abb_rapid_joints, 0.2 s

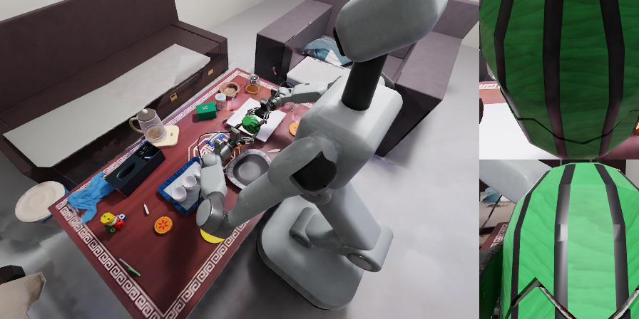R joints -39 38 -18 82 58 20 -69, 393 -63 266, 2 100 0, 100 -2 -5, 80. L joints 30 -53 34 -78 -52 -21 55, 393 -81 225, -3 -100 0, -100 3 6, 98. Camera -49 535 1035, 36 -43 -83, -76 -65 0
T_ROB_R: MoveAbsJ [-39.3,38.2,-18.0,81.6,58.2,19.5,-68.8], vmax, fine, tool0;
T_ROB_R: g_MoveTo 80.2;
T_ROB_L: MoveAbsJ [30.2,-53.3,34.4,-77.9,-51.5,-21.2,55.0], vmax, fine, tool0;
T_ROB_L: g_MoveTo 98.3;

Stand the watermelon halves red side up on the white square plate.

T_ROB_R: g_MoveTo 63.4;
T_ROB_L: MoveAbsJ [30.1,-53.7,34.7,-78.1,-51.0,-20.7,54.4], vmax, fine, tool0;
T_ROB_L: g_MoveTo 99.1;
